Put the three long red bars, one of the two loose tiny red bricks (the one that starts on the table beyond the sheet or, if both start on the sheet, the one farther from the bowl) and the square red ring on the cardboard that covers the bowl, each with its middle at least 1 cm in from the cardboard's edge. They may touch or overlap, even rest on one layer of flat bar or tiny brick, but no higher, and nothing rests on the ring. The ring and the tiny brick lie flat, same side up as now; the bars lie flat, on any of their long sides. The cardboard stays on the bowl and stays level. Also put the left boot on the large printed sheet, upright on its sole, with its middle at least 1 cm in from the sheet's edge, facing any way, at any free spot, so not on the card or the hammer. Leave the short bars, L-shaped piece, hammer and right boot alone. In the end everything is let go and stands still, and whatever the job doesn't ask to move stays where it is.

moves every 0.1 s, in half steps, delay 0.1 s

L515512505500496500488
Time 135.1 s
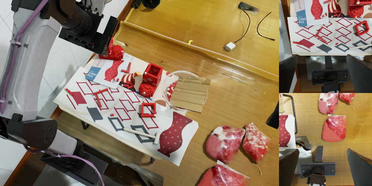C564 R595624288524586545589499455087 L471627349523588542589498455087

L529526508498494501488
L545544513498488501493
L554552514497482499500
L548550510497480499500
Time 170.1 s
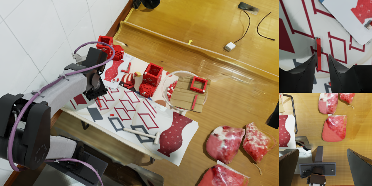C564 R595624288524586545589499455087 L464696342488593535592496540023

L496520489489500504500
L496514491491500504500
L496512491493500503500
L497510493494500502500
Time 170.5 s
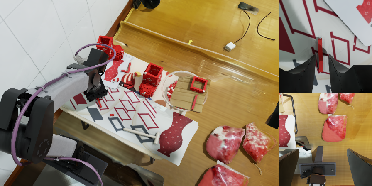C564 R595624288524586545589499455087 L464697342488593534592497540023

L497510493494500502500
L497510493494500502500
L497510493494500502500
L497506493
L498504494496500501478
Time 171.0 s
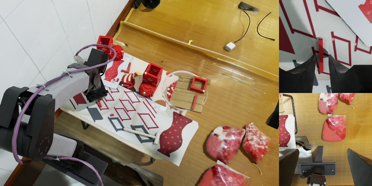C564 R595624288524586545589499455087 L464698341487594532592499540023

L499502496498500501478
L500500500500500500491
L500500500500500500494
L501490504504500499494
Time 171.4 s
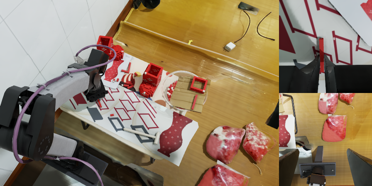C564 R595624288524586545589499455087 L464698341487594531592499540007

L501480508510500498494
L503462514518500496494
L505446519525500493494
L507436523529500491494
L505436519529500491494
L503456514519500495494
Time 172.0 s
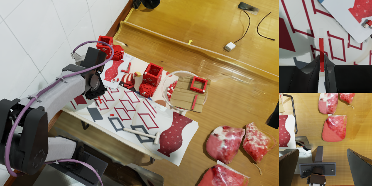C564 R595624288524586545589499455087 L464690343491590543591491539007

L501472508512500498494
L501486504506500498494
L502488506
L502488506506500498494
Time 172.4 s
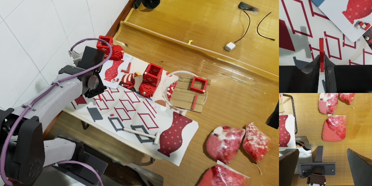C564 R595624288524586545589499455087 L465688344492589545591489539007

L502488506506500498494
L502488506
L501492504
L501494504
L501496502
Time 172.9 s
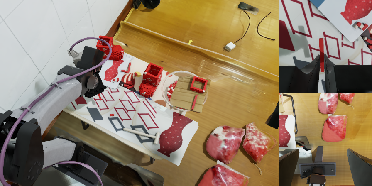C564 R595624288524586545589499455087 L465687344492588547591488539007

L501498502
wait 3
L512486508504504499494
L525472514507506497494
L554452529509516496494
L583432544509524496494
L592436545507524497494
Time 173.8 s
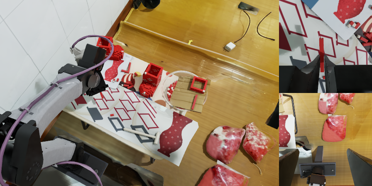C564 R595624288524586545589499455087 L471681347497586551593485532007

L590454535502522499494
L582466525498520501494
L586468523498520501494
L587468521500520500494
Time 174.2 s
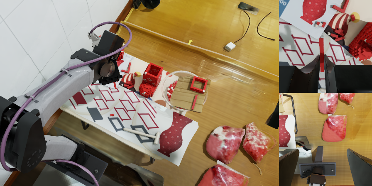C564 R595624288524586545589499455087 L484674352504586551597484519007

L590470517500520500494
L592476510498520501494
L595480507498520501494
L596482505496520501494
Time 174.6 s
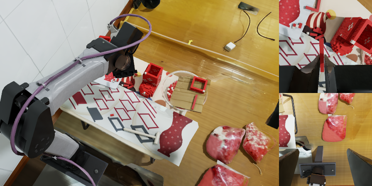C564 R595624288524586545589499455087 L498669354511586550599484506007

L594486499497518503494
L597488496497518503494
L597492491497518503494
L596496487497518503494
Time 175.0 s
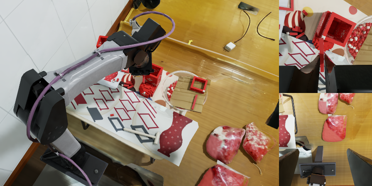C564 R595624288524586545589499455087 L513666353515587547599486494007

L592502484497518503494
L593504480497518503494
L565506486497510503494
L566510482497510503494
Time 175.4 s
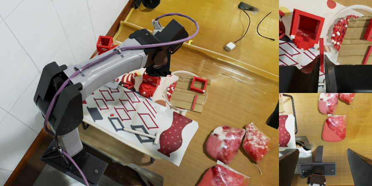C564 R595624288524586545589499455087 L526665350519588544598487483007

L573514477497512503494
L589518469496516506494
L564520476496510506494
L561526475496510506494
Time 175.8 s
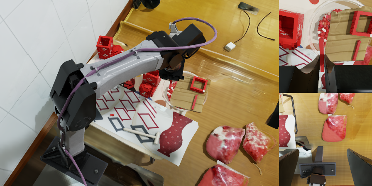C564 R595624288524586545589499455087 L537667345521589540596489475007

L563530470496510508494
L578536462495514508494
L558534467496510508494
L544542475496506508494
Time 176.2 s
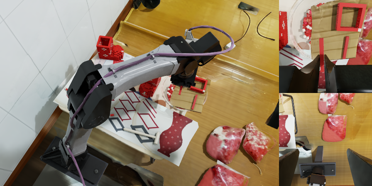C564 R595624288524586545589499455087 L546670340521591537594491467007

L535544480495504510494
L534548483495504510494
L533550479495504510494
L526542479497504510494
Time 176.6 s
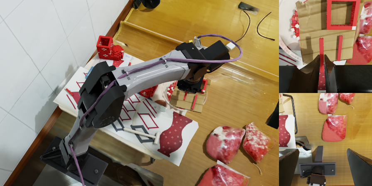C564 R595624288524586545589499455087 L550676338518592534593494465007

L520534486496502508494
L515532490498500507494
L512532493498498507494
L512534493496500508494
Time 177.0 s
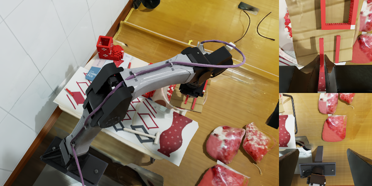C564 R595624288524586545589499455087 L551679337517593532593496464007

L512534493496500508494
L510536492498500507494
L510530492498500507494
L510524492
